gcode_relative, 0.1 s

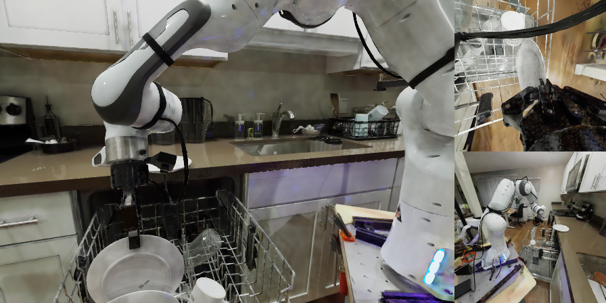R 564 218 -45, -28 29 -91, -59 70 40, 6. Camera 235 527 245, 36 -91 -23, -93 -37 0

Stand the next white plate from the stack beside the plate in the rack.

G91 G1 X1.7 Y-2.2 Z-6.0 A0.0 B-0.2 C0.2 S0.0
